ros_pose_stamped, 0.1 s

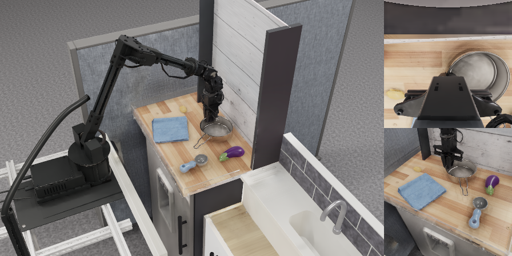R 374 74 28, 2 0 -100, 2 -100 0, 6. Camera -105 -869 858, 32 70 -64, 91 -41 0
pose: {position: {x: 0.3743, y: 0.0736, z: 0.0278}, orientation: {x: -1.000, y: -0.010, z: -0.010, w: 0.000}}
gripper: {position: 0.0060}

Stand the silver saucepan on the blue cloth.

pose: {position: {x: 0.3775, y: 0.0741, z: 0.0419}, orientation: {x: -1.000, y: -0.012, z: -0.008, w: 0.001}}
gripper: {position: 0.0000}
